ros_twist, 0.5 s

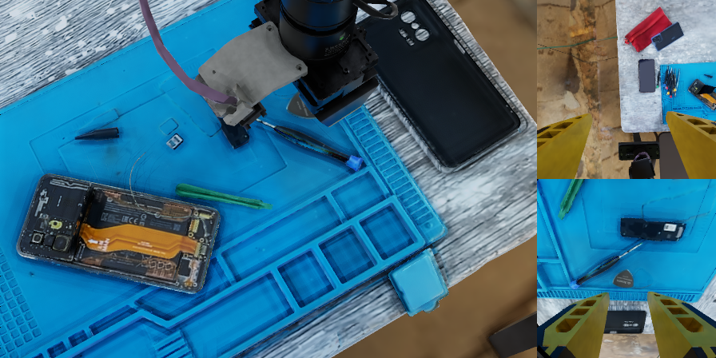R 303 -154 43, 2 -1 -100, 100 8 2, 49. L 275 443 307, 46 -1 -89, -2 -100 0, 94. Camera 56 30 667, 28 -16 -95, -50 -87 0

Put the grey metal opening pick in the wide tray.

right_twist: {linear: {x: -0.004, y: 0.000, z: -0.013}, angular: {x: 0.00, y: 0.00, z: 0.01}}
right_gripper: {position: 0.048}
left_twist: {linear: {x: 0.000, y: 0.000, z: 0.000}, angular: {x: 0.00, y: 0.00, z: 0.00}}
left_gripper: {position: 0.094}
